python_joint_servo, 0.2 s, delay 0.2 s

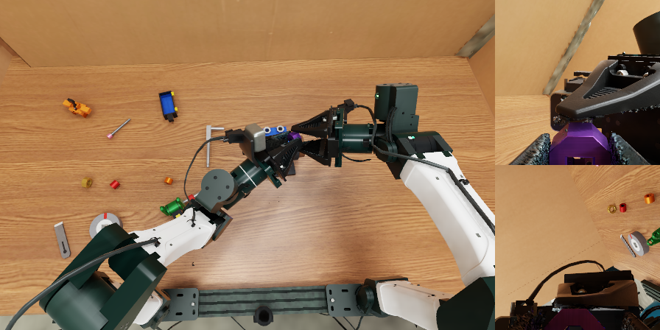R joints 4 84 62 -27 -68 67, 324 -76 266, 19 93 -30, -45 -19 -87, 38. L joints -40 94 34 71 14 -33, 317 -62 269, 58 -79 19, -75 -44 49, 28. Camera 62 39 785, 37 -2 -93, -3 -100 1
right.servo_j([0.066, 1.473, 1.083, -0.475, -1.186, 1.164])
right.gripper.move(0.038)
left.servo_j([-0.697, 1.644, 0.593, 1.246, 0.239, -0.577])
left.gripper.move(0.028)

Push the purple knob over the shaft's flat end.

right.servo_j([0.066, 1.471, 1.084, -0.478, -1.183, 1.165])
right.gripper.move(0.000)
left.servo_j([-0.698, 1.644, 0.590, 1.246, 0.243, -0.580])
left.gripper.move(0.000)
